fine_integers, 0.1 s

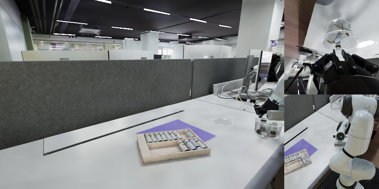R 350 -419 88, 37 -56 -74, 81 59 -4, 32. Camera 146 504 383, 80 -55 -23, -57 -82 -3
35003,-41912,8753,10971,22029,-4803,3224

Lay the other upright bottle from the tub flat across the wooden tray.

35066,-42002,8756,10955,22026,-4808,0
